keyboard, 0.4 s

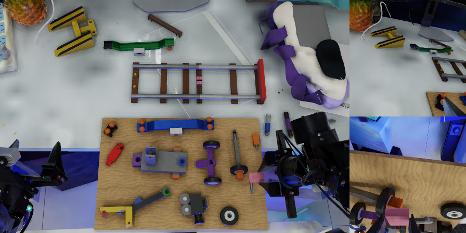R 196 786 179, -35 93 10, 7 13 -99, 19. L -273 727 229, 16 19 97, 97 -22 -11, 88. Camera 855, 1 93 37, 100 -1 0

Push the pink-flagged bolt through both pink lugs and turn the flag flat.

R> a10 r15 w26 i8 q10 l7 x19
